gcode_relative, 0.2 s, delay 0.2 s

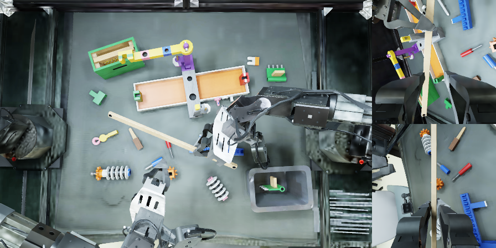R -29 -32 156, -47 53 -71, 73 -23 -65, 8. L -69 48 207, 65 -27 -71, -66 25 -71, 26. Camera -5 -7 717, 7 1 -100, 1 -100 0

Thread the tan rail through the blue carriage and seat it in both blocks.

T1 G91 G1 X2.9 Y-11.3 Z27.4 A3.7 B-3.3 C2.0 S0.0
T2 G91 G1 X2.0 Y0.1 Z1.0 A-0.5 B0.1 C0.3 S26.6
